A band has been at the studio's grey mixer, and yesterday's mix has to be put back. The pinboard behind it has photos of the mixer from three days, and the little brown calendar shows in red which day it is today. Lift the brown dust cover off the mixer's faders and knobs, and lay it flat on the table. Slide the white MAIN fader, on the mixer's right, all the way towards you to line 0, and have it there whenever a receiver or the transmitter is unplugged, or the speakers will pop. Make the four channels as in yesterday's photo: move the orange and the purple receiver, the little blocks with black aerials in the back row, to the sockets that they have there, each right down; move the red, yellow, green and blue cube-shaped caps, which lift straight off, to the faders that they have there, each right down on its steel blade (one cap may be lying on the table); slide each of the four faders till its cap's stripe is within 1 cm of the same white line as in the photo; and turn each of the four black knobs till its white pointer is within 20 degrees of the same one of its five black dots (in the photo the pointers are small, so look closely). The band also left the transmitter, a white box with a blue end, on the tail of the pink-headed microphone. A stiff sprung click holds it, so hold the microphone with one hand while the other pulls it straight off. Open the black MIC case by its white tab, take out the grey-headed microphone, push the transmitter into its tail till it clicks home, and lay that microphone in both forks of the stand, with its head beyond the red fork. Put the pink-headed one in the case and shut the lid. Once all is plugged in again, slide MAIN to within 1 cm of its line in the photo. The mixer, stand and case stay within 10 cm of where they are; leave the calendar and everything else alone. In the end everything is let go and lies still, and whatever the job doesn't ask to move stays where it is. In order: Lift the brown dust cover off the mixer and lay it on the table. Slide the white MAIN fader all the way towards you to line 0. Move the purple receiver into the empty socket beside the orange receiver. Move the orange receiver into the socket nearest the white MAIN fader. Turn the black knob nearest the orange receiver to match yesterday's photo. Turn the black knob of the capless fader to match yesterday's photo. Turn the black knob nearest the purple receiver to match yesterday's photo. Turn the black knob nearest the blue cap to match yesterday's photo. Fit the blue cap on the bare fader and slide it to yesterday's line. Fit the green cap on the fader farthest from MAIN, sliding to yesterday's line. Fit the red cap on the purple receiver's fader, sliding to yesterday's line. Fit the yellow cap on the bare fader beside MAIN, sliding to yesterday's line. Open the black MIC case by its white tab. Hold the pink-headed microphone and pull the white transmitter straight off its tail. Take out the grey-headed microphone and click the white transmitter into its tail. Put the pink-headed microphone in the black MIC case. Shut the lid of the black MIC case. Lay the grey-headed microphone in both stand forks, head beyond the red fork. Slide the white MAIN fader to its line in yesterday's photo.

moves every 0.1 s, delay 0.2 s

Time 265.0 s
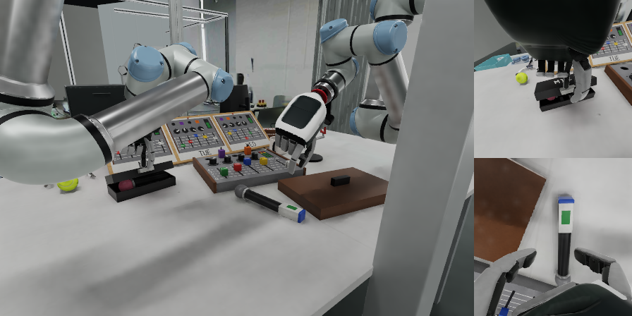C517 R544559422487598511435500424048 L426569448512598487433518572041

L503509496
L503509496
L503511495
L502510496
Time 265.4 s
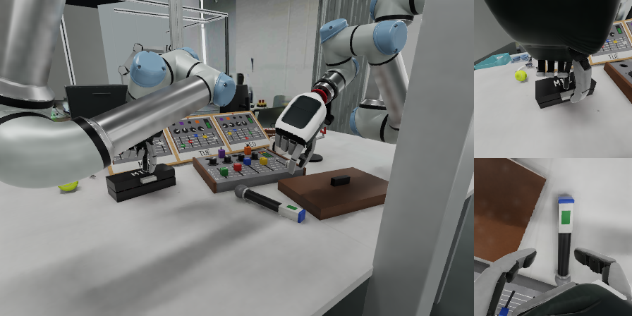C517 R544559422487598511435500424048 L428573446512598487433518572041

L501509496
L502509496
L501506497
L500503499
